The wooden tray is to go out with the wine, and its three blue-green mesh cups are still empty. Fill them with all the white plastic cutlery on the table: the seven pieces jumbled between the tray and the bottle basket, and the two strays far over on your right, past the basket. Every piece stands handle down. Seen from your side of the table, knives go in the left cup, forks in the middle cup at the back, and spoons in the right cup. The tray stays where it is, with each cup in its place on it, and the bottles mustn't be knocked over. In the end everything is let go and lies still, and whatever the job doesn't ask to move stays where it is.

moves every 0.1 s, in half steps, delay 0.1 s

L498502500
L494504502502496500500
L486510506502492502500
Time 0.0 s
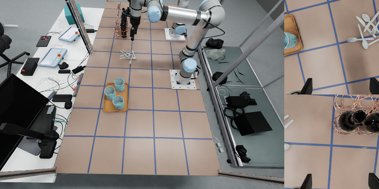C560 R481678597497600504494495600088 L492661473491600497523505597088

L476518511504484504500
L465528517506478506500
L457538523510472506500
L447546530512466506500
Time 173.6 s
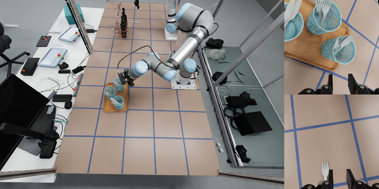C560 R498708686534594494482500402025 L478699395466587534462453580028

R402688563
R398722566
R410726557
R426702547
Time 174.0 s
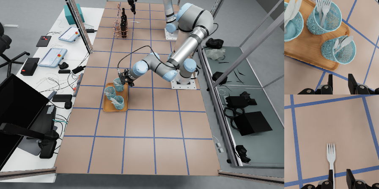C560 R485733694534594494482500402025 L479699395466587534461454580028

R447650532
R469596517
R482552509
R490526504
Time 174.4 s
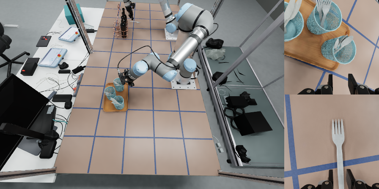C560 R479750698534594494482500402025 L479699395466587534461454580028

R494512502
R498506500
hold
hold
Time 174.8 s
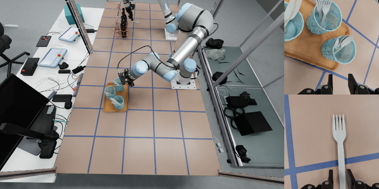C560 R479752698534594494482500402025 L479699395466587534461454580028

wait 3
R500504496500496500500
R498512492500492500500
R496516490500490500500
R496514492500490500500
R498512494500494500500
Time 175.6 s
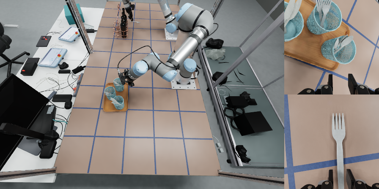C560 R478753697534594495485500401025 L479699395466587534461454580028

R498506496
hold
hold
hold
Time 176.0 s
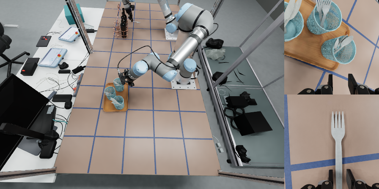C560 R478754696534594495486500401025 L479699395466587534461454580028

R500504500
R500506502
R500506502
R500508502
R500508500
R500508500
R500508500
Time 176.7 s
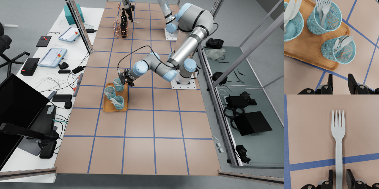C560 R478755697534594495486500401025 L479699395466587534461454580028

R500508500
R500508500
R500500500
hold
R500498500
R502496500
R502494498
R502492498
R500490500
R500490500
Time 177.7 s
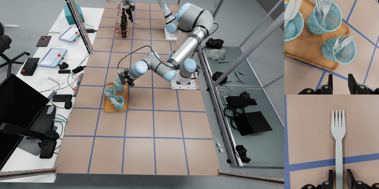C560 R478755696534594495486500401025 L479699395466587534461454580028

R498492500
R498494502
R498498502
R500500502
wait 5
R500498500500500500475
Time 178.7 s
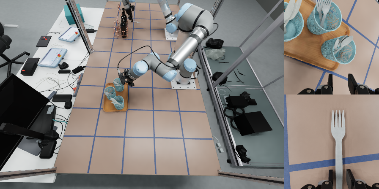C560 R478755697534594495486500401025 L479699395466587534461454580028

R498498500500498500475
R498498500500500500475
hold
R498476500500500500490
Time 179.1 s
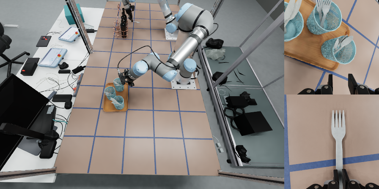C560 R478755697534594495486500401010 L479699395466587534461454580028

R500452500500500500491
R525428467506514506491
R550410436512530510491
R575400405515544516491
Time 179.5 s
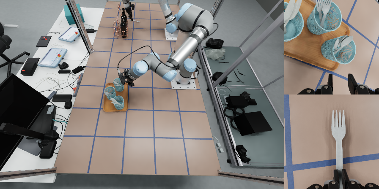C560 R480749695533594496484501401010 L479699395466587534461454580028

R590396385517554519491
R575420405513544516491
R579420401511546516491
R582420395509548516491
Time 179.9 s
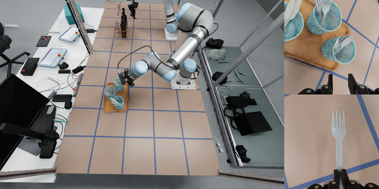C560 R489737683525597496464505407010 L479699395466587534461454580028

R590410385507554518491
R598402375505560518491
R577424401502548514491
R554450432500534510491
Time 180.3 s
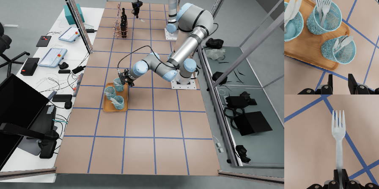C560 R500726669517598494444505417010 L479699395466587534461454580028

R531474461500520504491
R515488479500510502491
R508496490
R504500494
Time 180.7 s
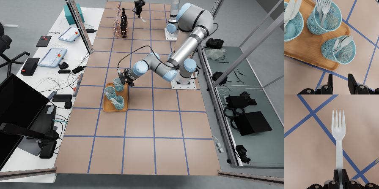C560 R503722665514599493437503422010 L479699395466587534461454580028

R502500496
hold
hold
hold
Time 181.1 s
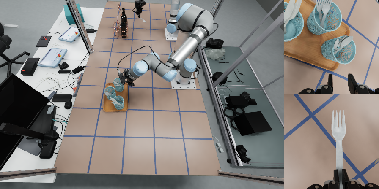C560 R504722664514599493437503422010 L479699395466587534461454580028

hold
R498502500
R494500492500502500491
R489500480500506502491
R481498465502510502491
R474496445502514504491
R467496427504520506491
R463494409504524506491
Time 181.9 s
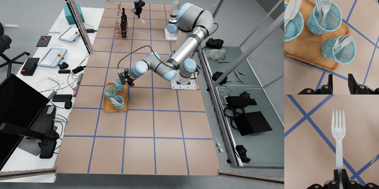C560 R501722659513599493434503425010 L479699395466587534461454580028

R460492391504528508491
R458490375504532508491
R457488359502536510491
R459486345502538510491
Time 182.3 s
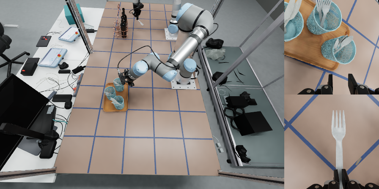C560 R496721646509599493425503434010 L479699395466587534461454580028

R464484331500540510491
R470484319498544510491
R477482307496546510491
R485480298494546510491
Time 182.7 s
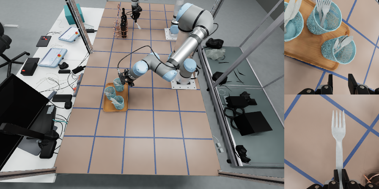C560 R492720626504600492415499448010 L479699395466587534461454580028

R495478290492548510491
R505476286490548510491
R517476281488550508491
R527474281486550506491
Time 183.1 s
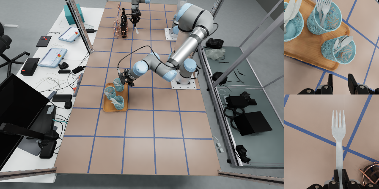C560 R491717600498599489406494466010 L479699395466587534461454580028

R539474281484548505491
R549472284484548503491
R561472290482546501491
R569470296482546501491
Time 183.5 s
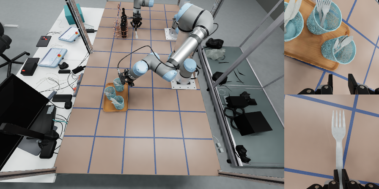C560 R495714574493598484401491486010 L479699395466587534461454580028

R577470305480544499491
R584470315480542497491
R588472327480540495491
R589472339480536493491
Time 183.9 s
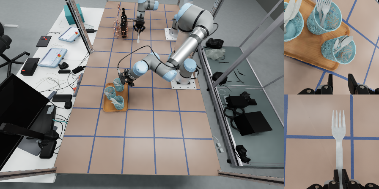C560 R504711551491597478400491504010 L479699395466587534461454580028

R589474353482534493491
R586476369482530493491
R580478385484526493491
R575480401486522492491
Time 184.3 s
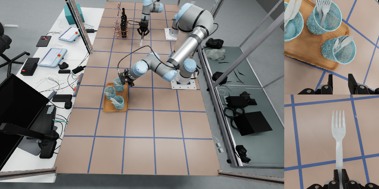C560 R515708533490595472402495518010 L479699395466587534461454580028

R563482420488520492491
R552486436492516494491
R538490455494512496491
R525494471496508498491
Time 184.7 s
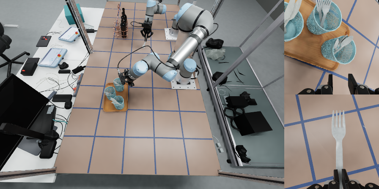C560 R522706524491594468403499526010 L479699395466587534461454580028

R516496485
R508496492
R504498498
hold
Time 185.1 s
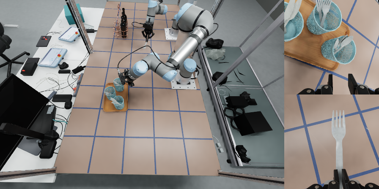C560 R524706522490594467404500528010 L479699395466587534461454580028

hold
L498500506500498498500
L497500522502496496500
L494500548506494494500
L493500578512490490500
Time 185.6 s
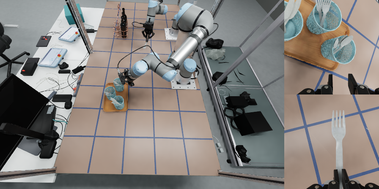C560 R524706522490594467404500528010 L478699396466588535460453579028

L494500612516488485500
L497498646519484479500
L502498676523480475500
L509498702527478469500
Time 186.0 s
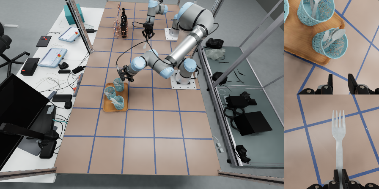C560 R524706522490594467404500528010 L477700410470587538453451573028

L520498723527474465500
L532496739529472459500
L546496749526472455500
L561496754526470453500
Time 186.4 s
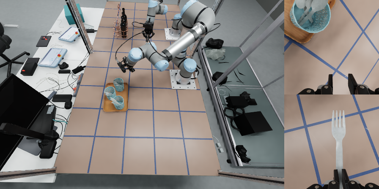C560 R524706522490594467404500528010 L480699437479586546438452562028

L577496754522470449500
L565498694517478461500
L576498690515478459500
L586498685513476458500
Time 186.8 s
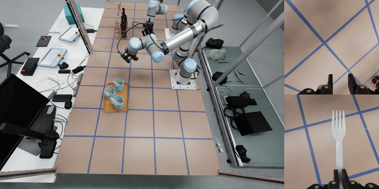C560 R524706522490594467404500528010 L487699464490585551423460550028

L603498693510474454500
L615498696508474450500
L622498688506474450500
L626498674504476452500
